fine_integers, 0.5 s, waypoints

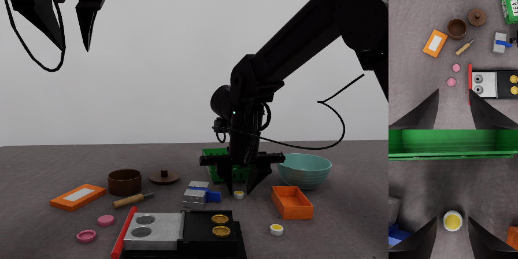R 429 -136 18, 25 1 -97, 3 -100 0, 34. L 278 139 314, 49 -4 -87, -8 -100 0, 34. Camera -224 4 307, 97 -7 -23, -7 -100 0
42887,-13604,1831,-31137,-508,-3962,3429,27809,13878,31406,30202,-1287,7926,3368

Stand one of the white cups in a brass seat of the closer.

42935,-13614,1702,-31118,-509,-4094,2068,27817,13876,31405,30211,-1282,7937,3385
